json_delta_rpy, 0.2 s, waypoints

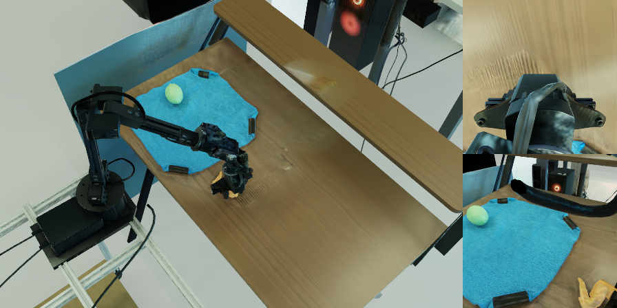R 239 -170 24, 1 -2 -100, -99 17 -1, 30. Camera -90 -608 980, 33 45 -83, 80 -60 0

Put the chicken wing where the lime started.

{"arm": {"position": {"x": -0.7, "y": -1.2, "z": -7.9}, "rotation": {"roll": 1.5, "pitch": -0.3, "yaw": -0.6}, "grip": 0.20}}
